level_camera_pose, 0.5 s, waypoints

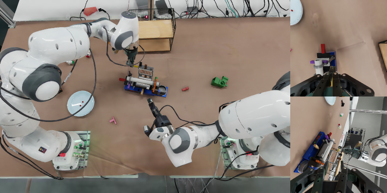R 14 826 258, -40 27 88, -29 -95 16, 35. L -102 893 529, -6 98 -18, 27 18 95, 0. Camera 1055, -2 94 33, 100 2 0
R504706314460527588471405516035 L475723382494598482527518595000

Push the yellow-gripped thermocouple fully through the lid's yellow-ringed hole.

R504706314460527588471405515035 L477723381494598482525519595000
